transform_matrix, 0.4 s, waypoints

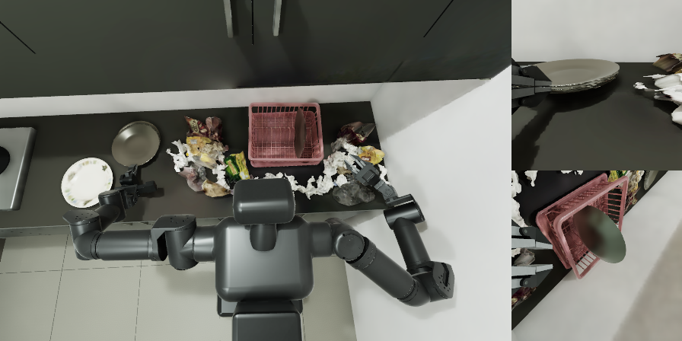R 334 -393 210, 80 49 -34, 59 -66 46, 22. L 382 606 54, 89 10 -44, -44 -4 -90, 2. Camera -28 18 1238, 30 -1 -95, -3 -100 0
right matrix: 0.000 0.594 0.804 0.334 0.577 -0.657 0.485 -0.393 0.816 0.465 -0.343 0.210; gripper: 0.022
left matrix: 0.112 -0.441 0.891 0.382 -0.994 -0.044 0.103 0.606 -0.006 -0.897 -0.443 0.054; gripper: 0.002

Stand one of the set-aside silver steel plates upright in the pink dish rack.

right matrix: 0.002 0.593 0.805 0.335 0.578 -0.658 0.483 -0.393 0.816 0.464 -0.344 0.211
left matrix: 0.118 -0.391 0.913 0.381 -0.990 -0.116 0.078 0.576 0.075 -0.913 -0.401 0.124; gripper: 0.000
